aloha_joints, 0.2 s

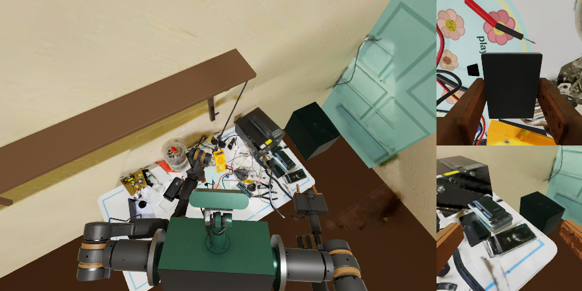R joints 91 -93 77 121 -29 -28 -157, 353 -431 176, 94 -1 -35, -1 -100 0, 72. L joints -131 -135 110 -85 39 112 -138, 430 138 97, 0 1 -100, 87 49 0, 33. Camera 11 -9 1367, 42 3 -91, 5 -100 -1
[-2.285, -2.360, 1.918, -1.490, 0.684, 1.959, -2.402, 0.46, 1.595, -1.616, 1.348, 2.119, -0.513, -0.487, -2.743, 1.00]

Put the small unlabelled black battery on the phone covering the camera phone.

[-2.278, -2.331, 1.997, -1.673, 0.682, 2.131, -2.255, 0.31, 1.595, -1.616, 1.348, 2.119, -0.513, -0.487, -2.743, 0.99]
